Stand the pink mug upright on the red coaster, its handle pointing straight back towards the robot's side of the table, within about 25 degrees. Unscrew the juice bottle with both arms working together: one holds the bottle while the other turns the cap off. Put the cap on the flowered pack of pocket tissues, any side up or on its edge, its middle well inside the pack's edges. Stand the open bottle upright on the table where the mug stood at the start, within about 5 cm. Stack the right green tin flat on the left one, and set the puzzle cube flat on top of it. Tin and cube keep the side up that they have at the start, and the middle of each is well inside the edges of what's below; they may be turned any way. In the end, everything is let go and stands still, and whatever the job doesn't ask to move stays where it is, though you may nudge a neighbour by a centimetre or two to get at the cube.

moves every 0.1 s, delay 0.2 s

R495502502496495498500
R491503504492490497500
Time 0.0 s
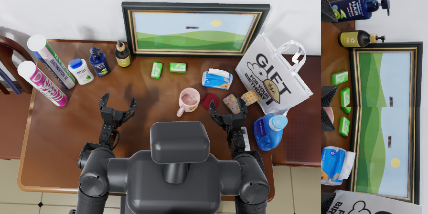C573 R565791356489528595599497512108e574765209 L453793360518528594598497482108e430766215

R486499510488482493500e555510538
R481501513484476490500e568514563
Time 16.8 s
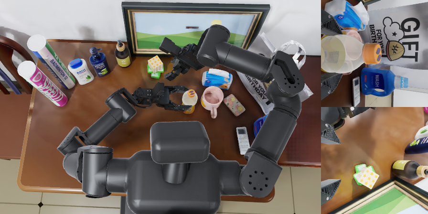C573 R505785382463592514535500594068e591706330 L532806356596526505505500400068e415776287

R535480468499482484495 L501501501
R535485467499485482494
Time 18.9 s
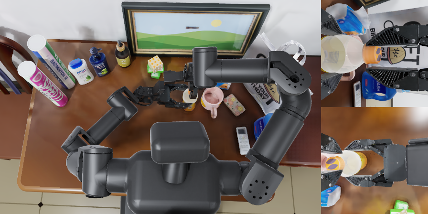C573 R528790358500600500494500600033e590690328 L533808358597526505505501400068e418777288

R501501500500487500484
R501501499500478500490
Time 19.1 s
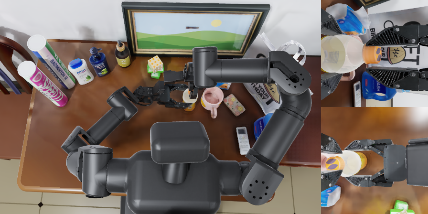C573 R528790358500600500492500600033e590689327 L533808358597526505505501400068e418777288

R501501499500471500490
R502500499500469500490
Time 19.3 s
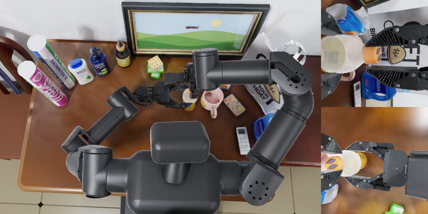C573 R527790358500600499480500598033e591688326 L533808358597526505505501400068e418777288

R502501499500470500490
R502501499500470499490
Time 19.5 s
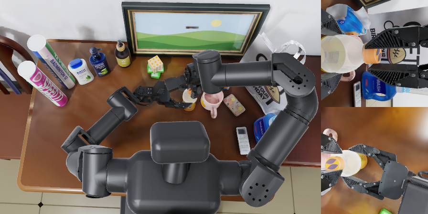C573 R527790358500600500459500591033e593685324 L533808359597526505505501400068e418777288

R502501499500470499490e511505496
R502501499499470500490e512509498
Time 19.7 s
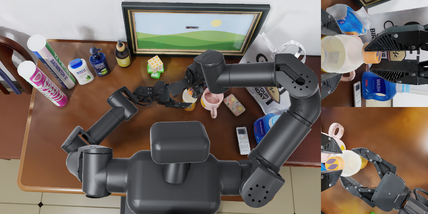C573 R528790358500600500440500580033e595684323 L533808359597526505505501400068e418777288

R501501499499470501490
R501501499499470500490
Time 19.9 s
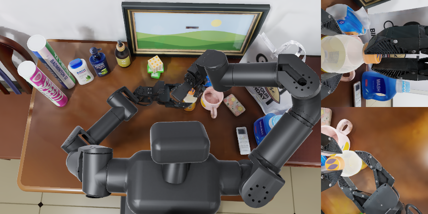C573 R528790358501600500423500564033e596684322 L533808359597526505505501400068e418777288

R501501499499470500490
R501500500499470500490
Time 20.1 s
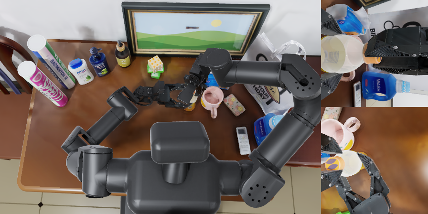C573 R528790358500600500411500545033e598686322 L533808359597526505505501400068e418777288

R501499500499470500490
R501498500500470500490e495511507
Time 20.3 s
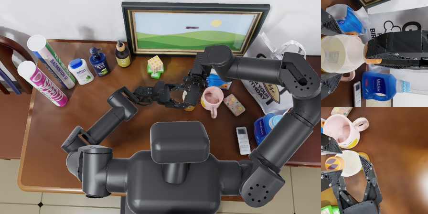C573 R528789358500600500403500524033e597686322 L533808359597526505505501400068e418777288

R501498500500470500490e493512508
R500500500499476500490
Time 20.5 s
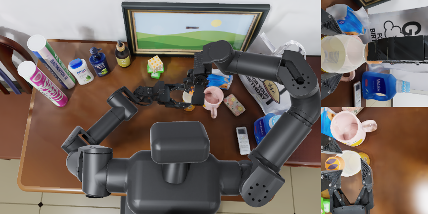C573 R528789358500600500400500502033e596687324 L533808359597526505505501400068e418777288

R500500500499482499490
R500490500500491500490
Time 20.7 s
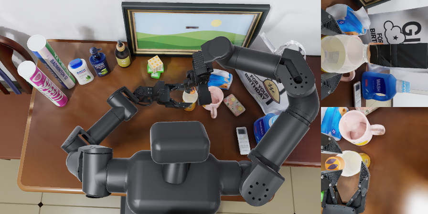C573 R528788358500600500402500481033e595689325 L533808359597526505505501400068e418777288

R500480500
R500484500
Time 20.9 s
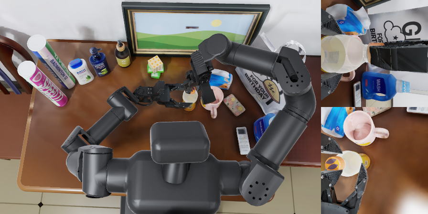C573 R529788358501600500404501471033e593689326 L533808359597526505505501400068e418777288

R500494501
hold
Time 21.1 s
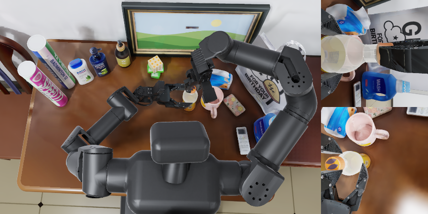C573 R528784358500600500405500470033e593688325 L533808359597526505505501400068e418777288

hold
R508495500 L500500500499500500535
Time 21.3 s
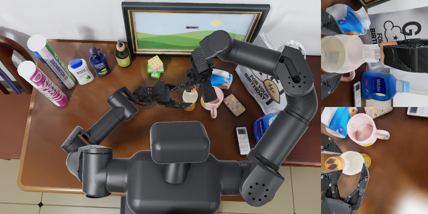C573 R528783358500600500405500470033e593687325 L533808359597526505505501400068e418777288

R516491500 L500500500499500500535
R531500501500498500490 L501498500501500500529
